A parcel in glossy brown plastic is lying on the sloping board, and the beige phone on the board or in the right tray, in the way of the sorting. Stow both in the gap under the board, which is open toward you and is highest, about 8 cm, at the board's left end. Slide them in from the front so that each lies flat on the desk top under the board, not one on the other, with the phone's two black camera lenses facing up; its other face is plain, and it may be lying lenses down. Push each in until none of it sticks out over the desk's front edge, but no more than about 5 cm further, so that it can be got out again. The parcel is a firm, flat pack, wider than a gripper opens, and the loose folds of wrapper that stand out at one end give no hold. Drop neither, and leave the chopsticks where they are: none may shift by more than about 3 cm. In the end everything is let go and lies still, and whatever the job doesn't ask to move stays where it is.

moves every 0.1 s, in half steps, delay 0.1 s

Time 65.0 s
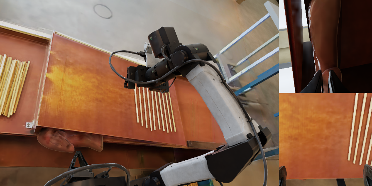C548 R564629349494597523598501521092 L536674301489524597496597476010

L523512494493510489500
L525512494493510489500
L520512500491508491500
L520514506491508491500
L518514522491506491500
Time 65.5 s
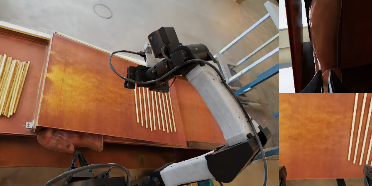C548 R564629349494597523598501521092 L536673301490524597497597476010

L515512536493504491500
L511514551493504493500
L515516560493506493500
L520512562493508491500
L525508560495508489500
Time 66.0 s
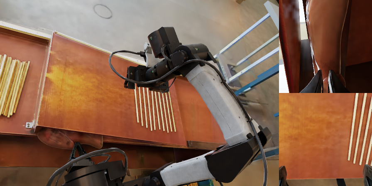C548 R564629349494597523598501521092 L533675311483526595498596474010

L534504549497512488500
L534504541497512490500
L531506535497512490500
L529506533497512490500
L527508529497512490500
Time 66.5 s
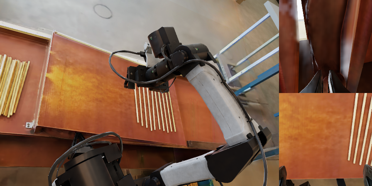C548 R564629349494597523598501521092 L534674319481526595500596473010

L526510524497512492500
L526510518499512492500
L526510518499512492500
L524510520497512492500
L524510522497510490500
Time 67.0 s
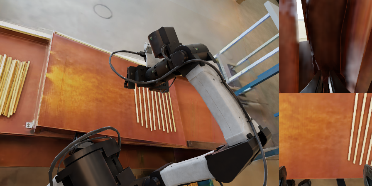C548 R564629349494597523598501521092 L534674321481527594499596473010

L524508518499510490500
L525508510499512490500
L524510506497512492500
L524510506497512492500
L524510506497512492500
